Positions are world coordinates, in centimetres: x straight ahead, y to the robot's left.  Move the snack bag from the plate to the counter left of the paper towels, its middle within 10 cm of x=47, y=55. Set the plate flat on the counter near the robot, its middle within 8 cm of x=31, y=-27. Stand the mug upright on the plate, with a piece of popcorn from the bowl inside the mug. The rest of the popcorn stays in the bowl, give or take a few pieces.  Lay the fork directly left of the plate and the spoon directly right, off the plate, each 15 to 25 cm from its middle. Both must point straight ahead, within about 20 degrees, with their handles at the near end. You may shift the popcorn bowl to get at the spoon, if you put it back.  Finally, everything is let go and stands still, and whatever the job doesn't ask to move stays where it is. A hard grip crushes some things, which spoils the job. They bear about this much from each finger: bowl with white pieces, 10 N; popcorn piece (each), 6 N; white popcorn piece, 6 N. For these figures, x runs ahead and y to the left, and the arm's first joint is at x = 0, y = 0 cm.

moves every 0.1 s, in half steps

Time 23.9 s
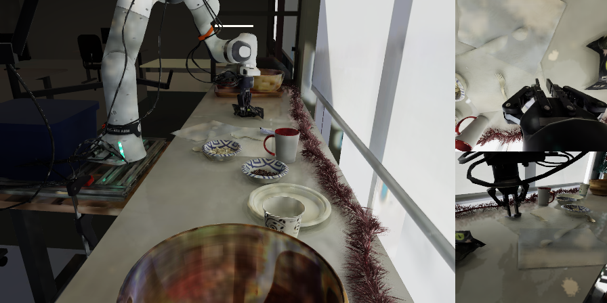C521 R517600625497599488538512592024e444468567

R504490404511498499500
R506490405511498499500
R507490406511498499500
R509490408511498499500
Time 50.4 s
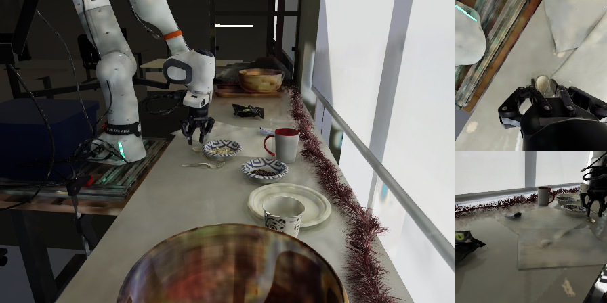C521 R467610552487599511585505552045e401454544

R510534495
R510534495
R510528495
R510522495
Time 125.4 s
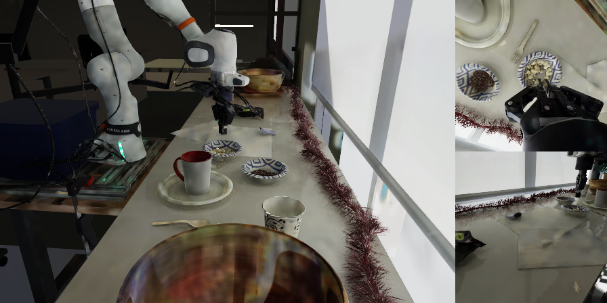C521 R495593537500600500450500587012e403454550

hold
hold
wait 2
R496496480500506500500
R491490459500514500500
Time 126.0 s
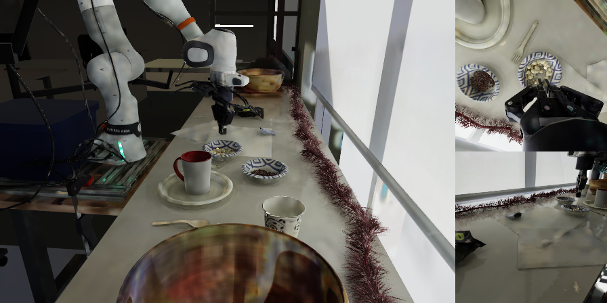C521 R494593537500600500451500587012e402454550

R484482434500522500500
R479476416500526500500
R475472406499528499500
R473470402497530500500
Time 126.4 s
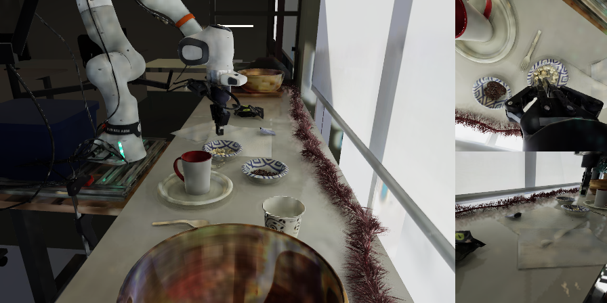C521 R492590526500600502463498593012e399454549

R473470402497528500500
R473470399496528502500
R474472398493528502500
R475472394493528502500
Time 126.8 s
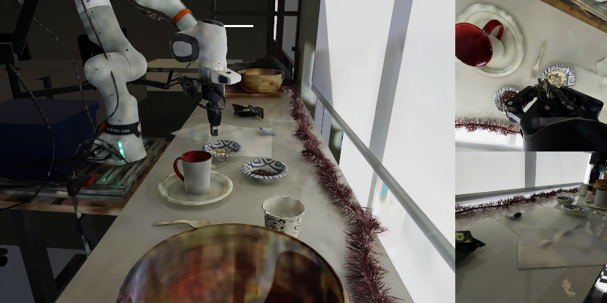C521 R487586513501600503477497597012e396454550

R478476391493530505500
R478478391493530505500
R478484388493524505500
R479490386493516505500
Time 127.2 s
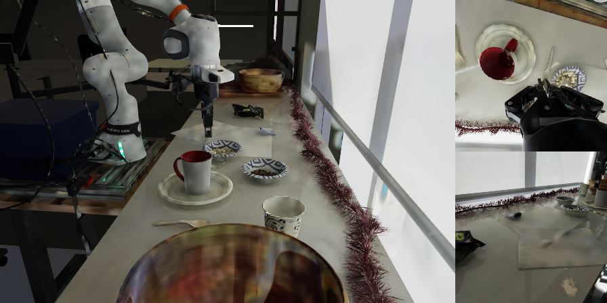C521 R483583499503600503489498599012e395454549

R479498386495508506500
R479504386496504507500
R487508410495500509500
R488514416495500509500
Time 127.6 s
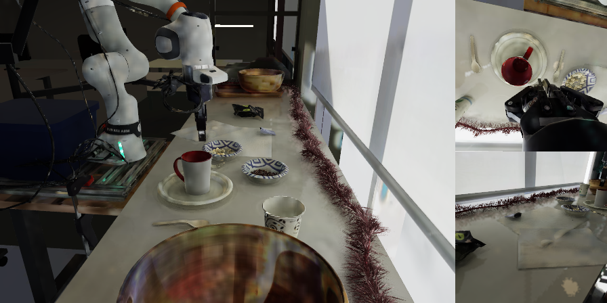C521 R480582487503600502492498600012e396454547

R491514424495498509500
R491514424495498509500
R493514428495498509500
R493512434493498507500
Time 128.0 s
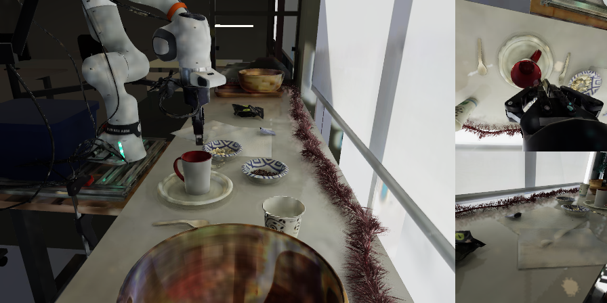C521 R479583481503600503492498600012e399454544

R495512441495498506500
R495512444495498506500
R495512446495498506500
R496512448495498506500
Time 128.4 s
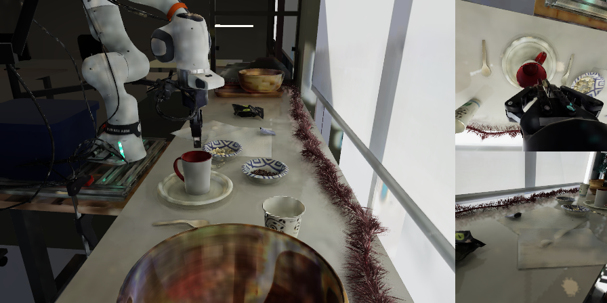C521 R477583477503600503492497600012e400454543

R498512449495500506500
R498510452495500506500
R498510458495500506500
R500510462495498506500
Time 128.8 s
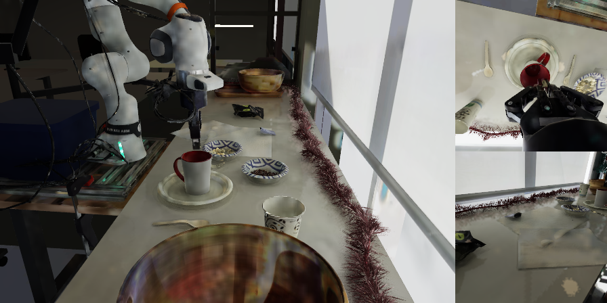C521 R477583475502600503492497600012e402454542

R500510467495498506500
R500510467495498506500
R500510470495500506500
R500508470495500506500
R500508470495500506500
R500508470495500506500
R500508470495500506500
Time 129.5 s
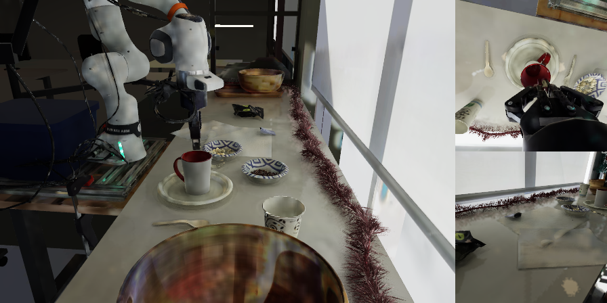C521 R477583474502600503492497600012e402454541

R500508470495500506500
R500508473495500506500
R502508480496500504500
R502506489
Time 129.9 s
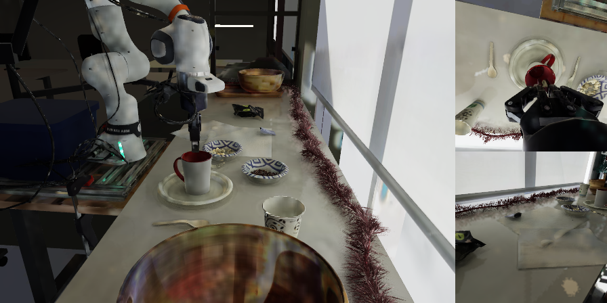C521 R477584471500600501491499600012e404454540

R503502494
hold
hold
hold
hold
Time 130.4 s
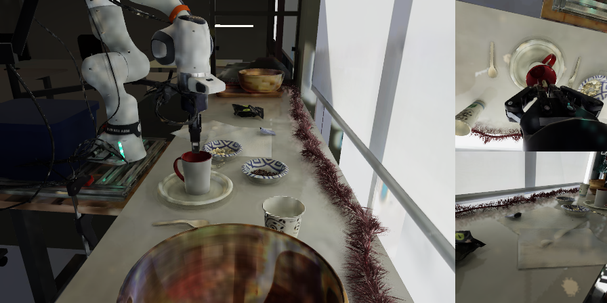C521 R477585471500600501491499600012e405454539

hold
hold
hold
hold
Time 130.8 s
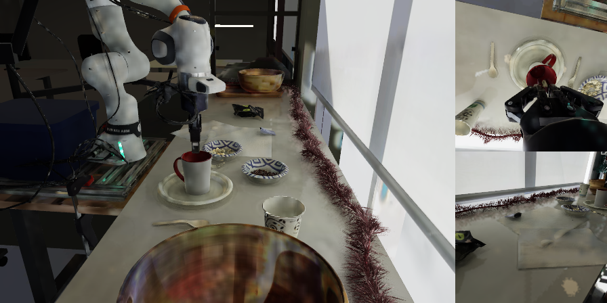C521 R477585471499600501491499600012e405454539

hold
hold
hold
hold
R497518503
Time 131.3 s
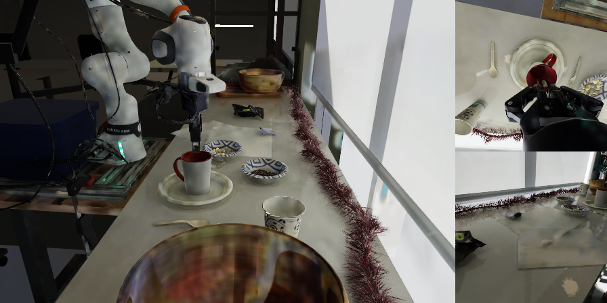C521 R477584470500600500492500600012e405454539

R496536502
R494552503
R494558503
R494556503
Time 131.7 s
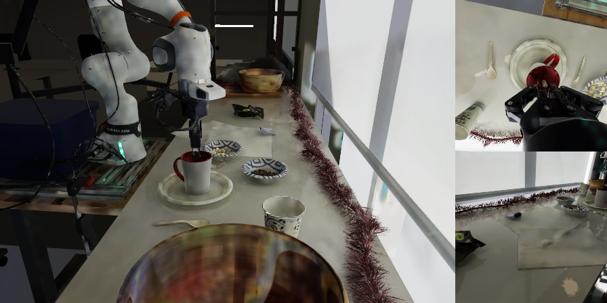C521 R477590470500600499492500600012e408455537

R497542503
R497534503
R499528504
R497526506
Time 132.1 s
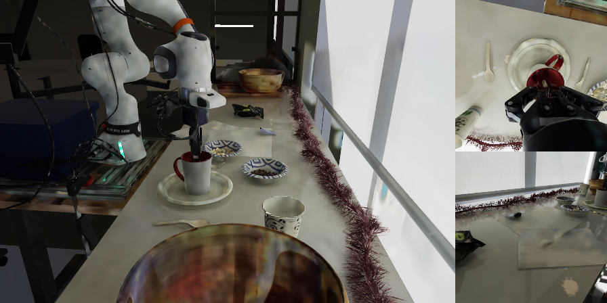C521 R477594470499600499492501600012e411455535

R497526506
R497526506
R499524507
R499518507
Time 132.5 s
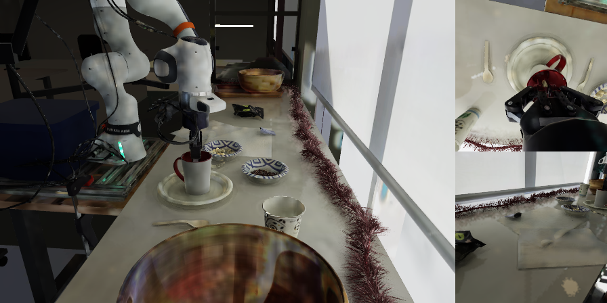C521 R477597470499600499492501600012e413456534

R499514507
R499510507503500497505
R499506507503500497505
R498506509
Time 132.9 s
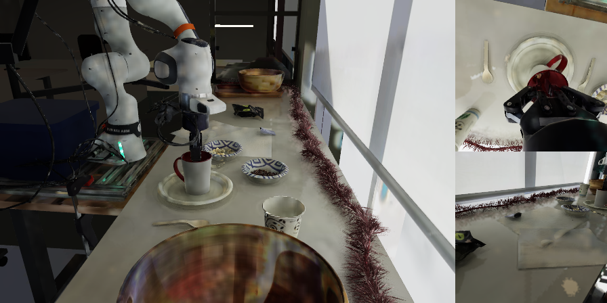C521 R477598469499600499492501600017e414456533

R498506509
R498506509
R498506509
R498506509
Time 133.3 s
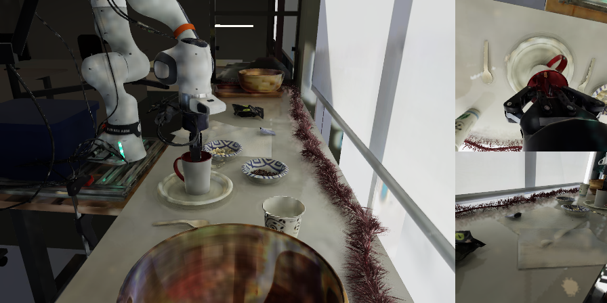C521 R477598470499600499492501600017e414456533

R499504507
R500502506
R502500504
R502500504
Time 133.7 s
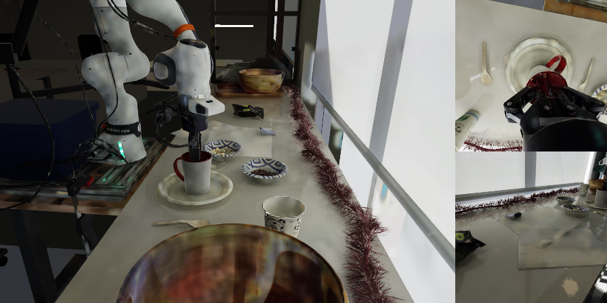C521 R476599470499600499493500600017e414456533

R503500503
hold
hold
hold
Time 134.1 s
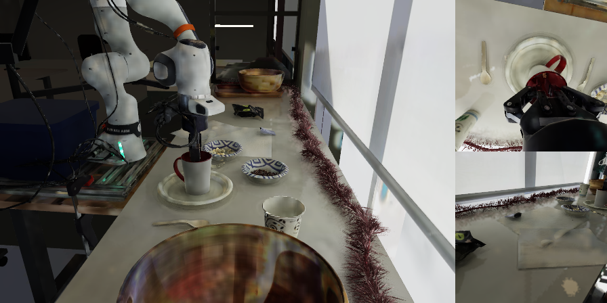C521 R476599470499600500492500600017e414456533

R501478501
R501456501
R501428501
R497404503
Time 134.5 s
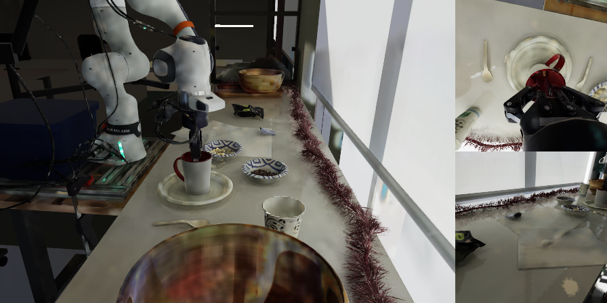C521 R477595470500600500492500600017e411455535

R503390506501500501540
R506384508500500503540
R523396519500500503540
R539410528499500504540
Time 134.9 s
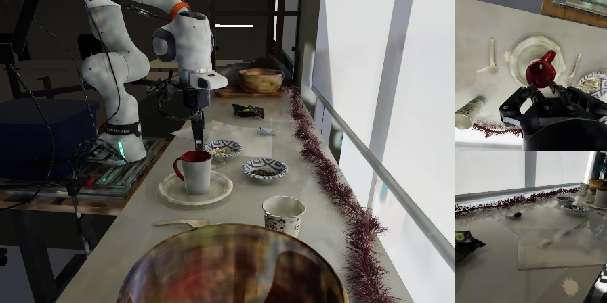C521 R480581472503600501490500600044e403454541

R547428532497502506540
R550440532499504507539
R531460520499504507530
R515474508499506507520
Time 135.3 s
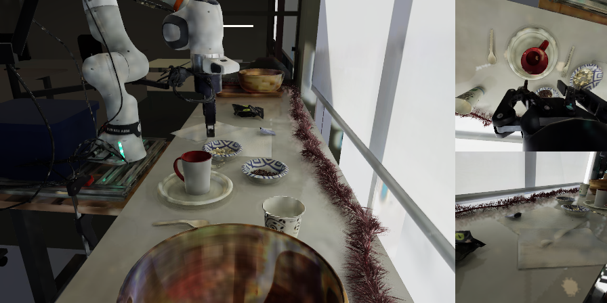C521 R487574476503600500489500599081e402454543

R500484500500506506511
R496488499500506506500
R496488499500506506500
R496488499500506506500
R496488499500506506500
R496488499500506506500
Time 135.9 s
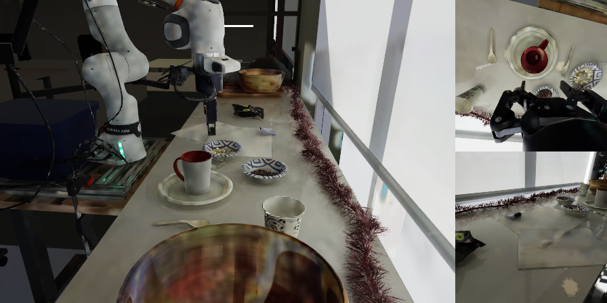C521 R488573476503600500489500599087e402454543

R496488499500506506500
R497488497500504506500
R497492497
R497496497
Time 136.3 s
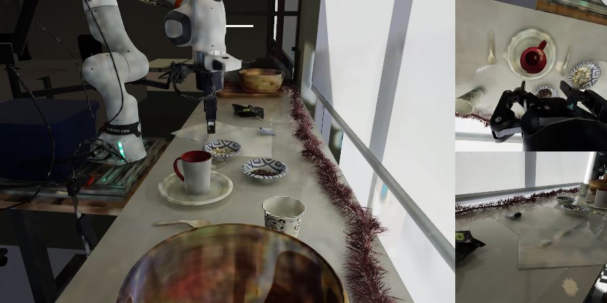C521 R488572477501600501491499600087e402454543

R496500496
R496500496
R496500496
R496500496
R496500496
R496500496
R497500494
R497500494
R497500494
R497500494
R497500494
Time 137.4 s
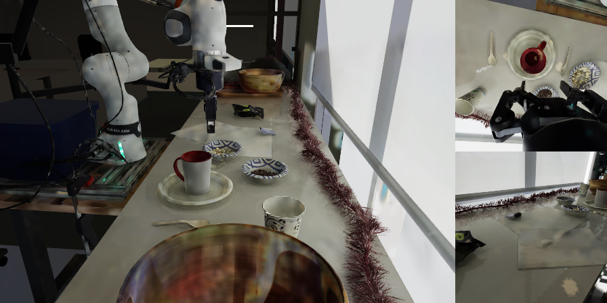C521 R487572477500600501491499600087e402454543

R498500496
hold
hold
hold
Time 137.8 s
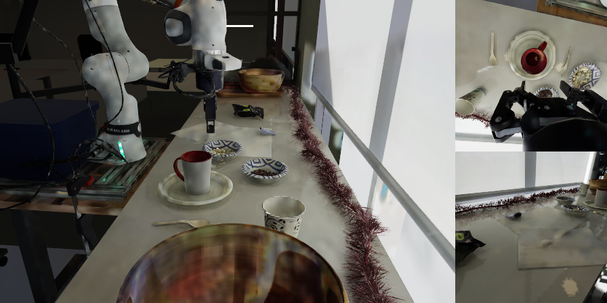C521 R487572476500600500491500600087e402454543

hold
hold
hold
hold
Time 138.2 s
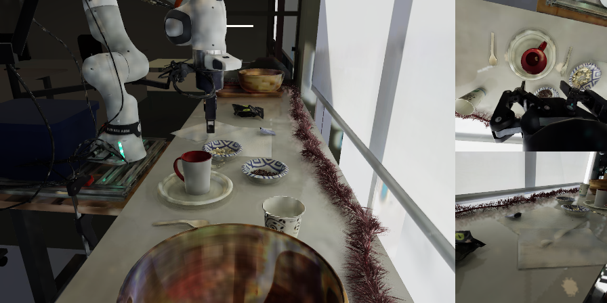C521 R487572476500600500491500600087e402454543

done
